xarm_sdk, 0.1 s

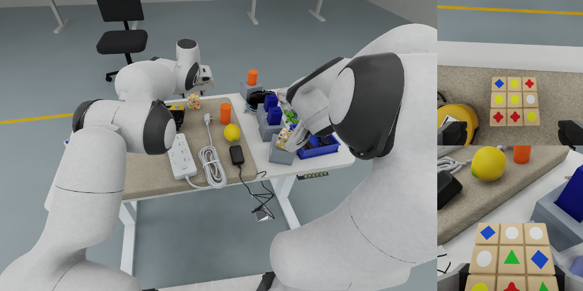R 462 -350 123, 32 38 -87, 77 -64 0, 57. L 787 10 138, 31 0 -95, 9 -99 3, 77. Camera -119 -2 728, 69 -8 -72, -12 -99 0
right.set_servo_cartesian([461.9, -349.6, 122.7, -179.9, -29.6, 49.9])
right.set_gripper_position(621)
left.set_servo_cartesian([786.8, 9.7, 137.7, 178.0, -18.1, 6.0])
left.set_gripper_position(836)

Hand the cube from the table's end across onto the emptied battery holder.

right.set_servo_cartesian([472.0, -352.2, 119.9, -179.8, -29.7, 49.9])
right.set_gripper_position(551)
left.set_servo_cartesian([795.3, 15.8, 142.6, 179.9, -19.7, 5.3])
left.set_gripper_position(850)
